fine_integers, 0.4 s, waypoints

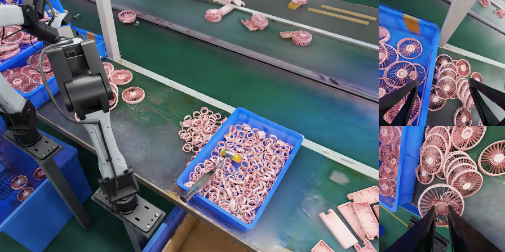R 218 161 123, 22 42 -88, 33 -88 -34, 25. L 338 327 153, 63 -11 -77, 20 -93 30, 97. Camera -215 -559 775, 55 36 -75, 55 -84 0
21850,16068,12331,-26834,-3938,-4018,2504,33781,32674,15281,27315,4256,9518,9746

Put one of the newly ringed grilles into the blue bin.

26854,11271,14983,-22365,702,-4070,1388,35348,23592,17349,21635,6110,10526,9820
